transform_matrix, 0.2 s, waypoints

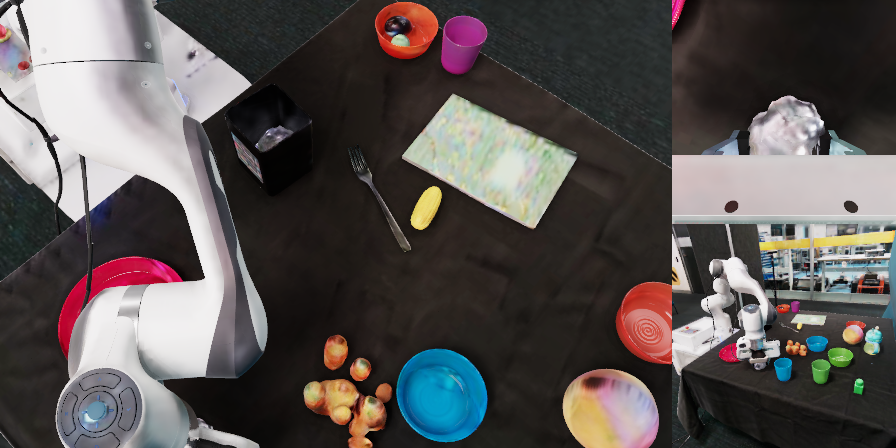R 560 -349 30, 0 0 -100, 87 50 0, 54. Camera 749 -270 775, -31 34 -89, 74 67 0
matrix: -0.501 0.865 -0.004 0.560 0.865 0.501 -0.001 -0.349 0.001 -0.003 -1.000 0.030; gripper: 0.054

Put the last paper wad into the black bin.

matrix: -0.507 0.862 -0.002 0.559 0.862 0.507 0.002 -0.348 0.003 -0.001 -1.000 0.033; gripper: 0.049
